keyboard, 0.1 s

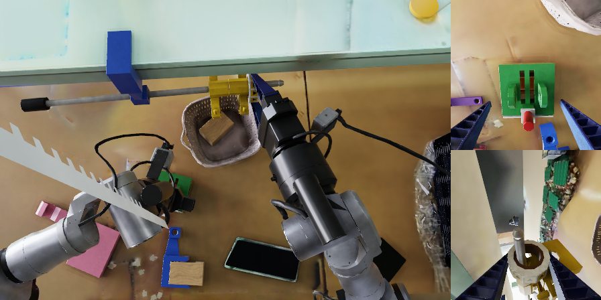R 55 589 267, -28 25 93, 1 97 -26, 58. L -152 855 100, 6 97 25, 97 0 -26, 103. Camera 924, 0 97 24, 100 0 0

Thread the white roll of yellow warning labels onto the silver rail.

R> a9 s1 x41
